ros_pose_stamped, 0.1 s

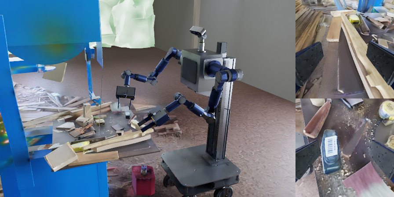R 541 -222 72, 29 55 -78, 93 -35 10, 85. L 566 294 141, 86 -6 -50, -7 -100 1, 72. Camera 1030 1677 860, -32 -88 -34, -94 34 0
right_pose: {position: {x: 0.5411, y: -0.2222, z: 0.0725}, orientation: {x: -0.765, y: -0.552, z: -0.296, w: 0.148}}
right_gripper: {position: 0.0848}
left_pose: {position: {x: 0.5665, y: 0.2944, z: 0.1412}, orientation: {x: 0.865, y: -0.027, z: 0.500, w: 0.019}}
left_gripper: {position: 0.0716}

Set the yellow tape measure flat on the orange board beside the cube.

right_pose: {position: {x: 0.5766, y: -0.2058, z: 0.0722}, orientation: {x: -0.806, y: -0.464, z: -0.346, w: 0.125}}
right_gripper: {position: 0.0857}
left_pose: {position: {x: 0.5671, y: 0.2915, z: 0.1421}, orientation: {x: 0.866, y: -0.027, z: 0.498, w: 0.021}}
left_gripper: {position: 0.0719}
